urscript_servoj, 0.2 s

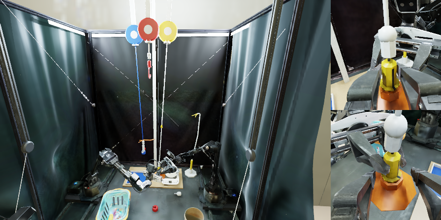R joints -39 -1 41 -87 -69 50, 50 -63 224, -55 81 -21, 82 57 3, 57. L joints -20 29 1 95 84 -120, 44 -58 242, 89 -46 4, -46 -89 -1, 20. Camera -999 -168 1026, 96 6 -28, 6 -100 1
servoj([-0.6754, -0.0180, 0.7100, -1.5168, -1.2018, 0.8662]) # right
rq_move(15) # right
servoj([-0.3437, 0.5080, 0.0148, 1.6514, 1.4638, -2.1030]) # left
rq_move(171) # left

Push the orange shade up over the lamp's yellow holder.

servoj([-0.6737, -0.0105, 0.7145, -1.5245, -1.1971, 0.8697]) # right
rq_move(12) # right
servoj([-0.3425, 0.5163, 0.0113, 1.6485, 1.4620, -2.0980]) # left
rq_move(255) # left
